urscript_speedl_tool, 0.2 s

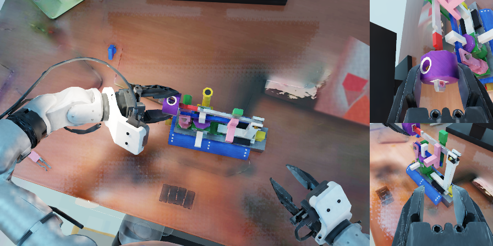R 166 777 88, -58 34 73, 78 0 62, 33. L -26 809 225, 92 37 16, -16 71 -68, 40. Camera 961, 0 97 23, 100 0 0

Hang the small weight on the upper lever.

speedl(in_tool([0.000, 0.000, 0.000, 0.00, 0.00, 0.00]), a=5) # right
rq_move(152) # right
speedl(in_tool([0.007, -0.002, 0.011, 0.01, 0.02, 0.01]), a=5) # left
rq_move(255) # left
